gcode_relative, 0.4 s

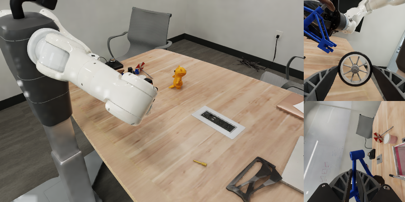R 344 -85 221, 54 84 -1, 11 -8 -99, 7. L 241 7 137, -35 -93 -9, -91 32 26, 63. Camera -241 -856 752, 56 59 -58, 72 -69 0

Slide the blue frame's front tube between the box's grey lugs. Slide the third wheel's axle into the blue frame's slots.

T1 G91 G1 X-1.2 Y4.1 Z1.4 A0.8 B-0.2 C0.3 S0.0
T2 G91 G1 X5.7 Y-12.2 Z7.5 A-3.9 B3.7 C2.5 S21.7
